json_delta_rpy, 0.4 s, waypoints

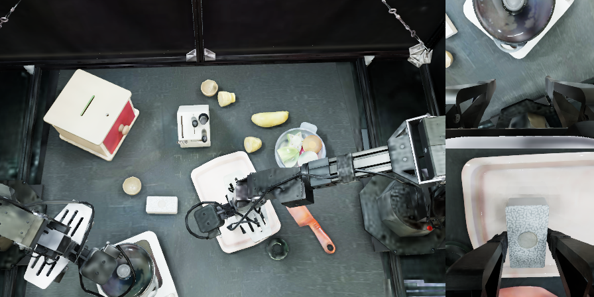R -6 -89 36, -2 10 -100, 93 37 1, 36. L -84 251 154, 1 0 -100, -88 47 0, 62. Camera -215 -23 1007, 36 -2 -93, -4 -100 1

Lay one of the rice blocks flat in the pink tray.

{"right": {"position": {"x": 2.5, "y": -0.3, "z": -13.3}, "rotation": {"roll": -0.4, "pitch": 0.5, "yaw": -0.6}, "grip": 0.00}}
